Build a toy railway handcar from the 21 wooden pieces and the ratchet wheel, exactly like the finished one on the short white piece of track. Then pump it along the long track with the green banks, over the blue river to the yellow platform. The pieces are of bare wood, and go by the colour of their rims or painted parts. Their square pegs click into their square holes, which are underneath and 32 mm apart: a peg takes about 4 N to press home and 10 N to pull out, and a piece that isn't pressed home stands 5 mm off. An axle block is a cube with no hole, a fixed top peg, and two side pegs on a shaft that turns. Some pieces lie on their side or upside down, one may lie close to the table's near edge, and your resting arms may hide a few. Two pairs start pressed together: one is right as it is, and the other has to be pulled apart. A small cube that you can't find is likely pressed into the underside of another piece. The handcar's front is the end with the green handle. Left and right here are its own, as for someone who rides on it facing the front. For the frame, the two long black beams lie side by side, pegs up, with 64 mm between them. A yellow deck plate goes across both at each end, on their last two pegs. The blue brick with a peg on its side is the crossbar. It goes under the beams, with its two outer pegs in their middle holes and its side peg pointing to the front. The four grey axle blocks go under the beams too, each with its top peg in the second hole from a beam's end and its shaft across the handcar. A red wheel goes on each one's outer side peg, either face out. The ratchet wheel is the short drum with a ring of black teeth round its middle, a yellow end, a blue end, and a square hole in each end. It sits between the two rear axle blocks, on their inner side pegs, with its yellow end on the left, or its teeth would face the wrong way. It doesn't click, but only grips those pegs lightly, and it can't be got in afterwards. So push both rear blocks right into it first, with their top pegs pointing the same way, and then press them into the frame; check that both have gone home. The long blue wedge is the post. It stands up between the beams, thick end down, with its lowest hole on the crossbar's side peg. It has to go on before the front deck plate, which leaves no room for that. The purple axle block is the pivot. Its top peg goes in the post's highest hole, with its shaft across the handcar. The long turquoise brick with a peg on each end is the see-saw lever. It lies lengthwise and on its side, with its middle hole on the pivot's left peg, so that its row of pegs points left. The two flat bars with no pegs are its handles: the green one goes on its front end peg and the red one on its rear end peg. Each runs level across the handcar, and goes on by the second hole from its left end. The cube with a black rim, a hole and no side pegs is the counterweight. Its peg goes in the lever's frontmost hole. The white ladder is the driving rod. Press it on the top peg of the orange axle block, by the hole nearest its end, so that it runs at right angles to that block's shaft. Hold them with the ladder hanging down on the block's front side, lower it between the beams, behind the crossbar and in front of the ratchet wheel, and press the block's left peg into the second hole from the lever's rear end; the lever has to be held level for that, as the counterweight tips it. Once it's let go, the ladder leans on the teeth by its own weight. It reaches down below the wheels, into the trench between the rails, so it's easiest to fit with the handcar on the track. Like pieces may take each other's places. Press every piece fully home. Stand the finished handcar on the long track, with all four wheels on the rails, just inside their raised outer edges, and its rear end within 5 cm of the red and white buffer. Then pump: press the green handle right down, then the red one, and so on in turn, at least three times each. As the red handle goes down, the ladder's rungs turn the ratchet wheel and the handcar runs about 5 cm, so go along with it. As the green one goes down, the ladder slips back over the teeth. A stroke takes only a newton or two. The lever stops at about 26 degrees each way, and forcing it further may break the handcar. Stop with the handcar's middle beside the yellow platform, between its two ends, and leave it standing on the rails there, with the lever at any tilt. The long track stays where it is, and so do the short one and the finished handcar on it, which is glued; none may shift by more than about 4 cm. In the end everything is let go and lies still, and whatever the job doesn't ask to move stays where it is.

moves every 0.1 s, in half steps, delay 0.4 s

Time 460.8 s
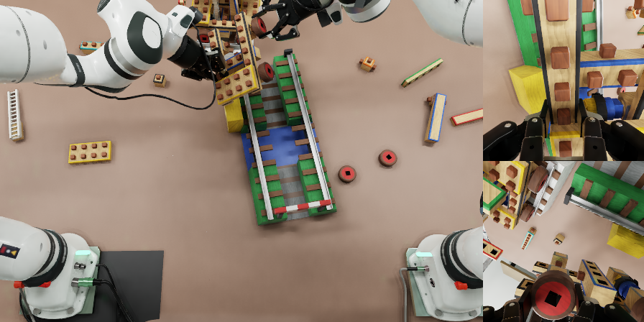C569 R511693421420559495535540415052e619612327 L488713395561579499579439500032e393600312

R498500504
R498500504
R498498504
R498498504
R498498504
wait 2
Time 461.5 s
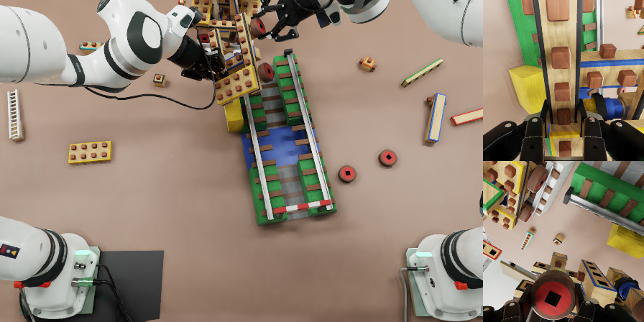C569 R510694421420559495535540415052e618612327 L488713395561579499579439500032e393600312

hold
hold
R496504498 L504498498
R490510494 L506496498
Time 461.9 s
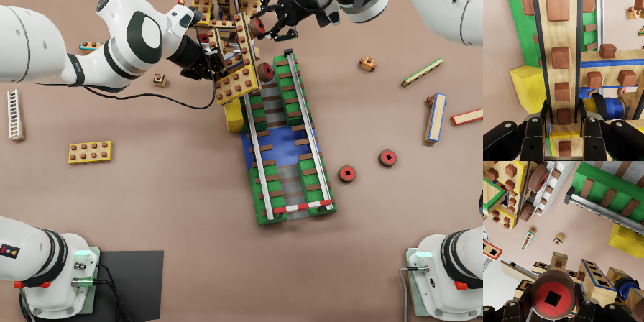C569 R510694422419559495535540415052e618613328 L488713396561579499579439500032e393600312

R488512490 L510494498502502498490
R484514488498498500490 L514492496
R482514486498496500490 L516488496
R480514484496494500490 L520486496
R482514484 L520486496
R482514484498496502490 L522484496502502498490
R484512482 L522484496
R484512482500498500490 L522482498
R484510482 L522482498
